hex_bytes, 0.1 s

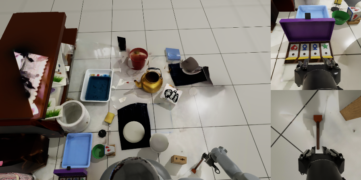R 570 1496 149, 0 100 0, -71 0 71, 24. L -484 1480 -90, -2 82 57, 100 0 3, 51. Camera 1542, 0 88 48, 100 0 0

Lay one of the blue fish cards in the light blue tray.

800800800800800800BFB7FB80280D80080080076E
